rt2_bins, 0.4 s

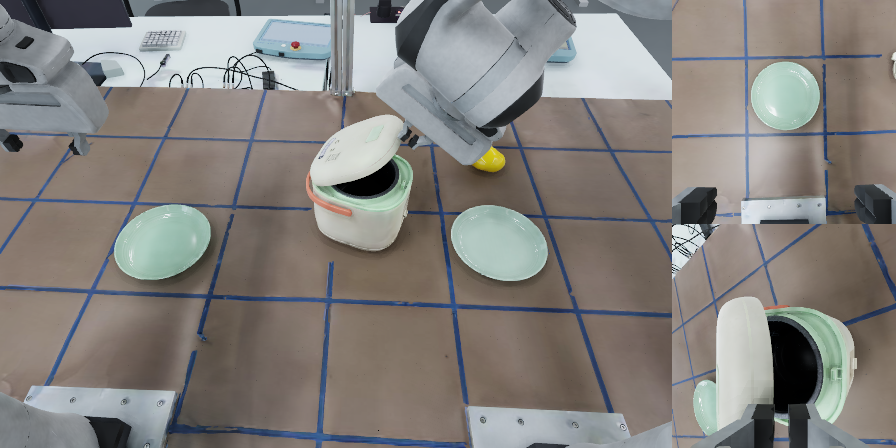R 494 -127 274, 17 48 -86, -27 -82 -51, 8. L 330 375 377, 0 1 -100, -1 -100 -1, 78. Camera -68 -36 733, 62 4 -78, 6 -100 -1

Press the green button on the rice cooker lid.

0 119 100 155 129 128 129 0 128 128 128 128 128 128 0
